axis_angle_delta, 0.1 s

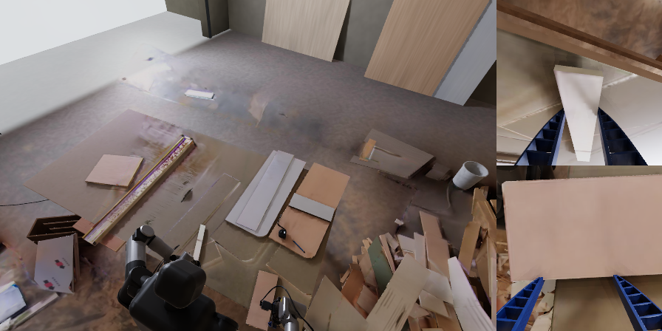R 261 -357 16, -4 31 -95, 99 15 1, 91. L 295 208 18, 31 12 -94, -37 93 0, 40. Camera -96 -379 1641, 61 30 -74, 44 -90 0

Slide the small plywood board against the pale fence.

right position: -3.2 4.1 0.0; rotation: -0.23 0.04 -0.97 9.3; gripper: 9.1
left position: 3.8 2.1 0.4; rotation: 0.12 -0.14 -0.98 4.1; gripper: 0.0
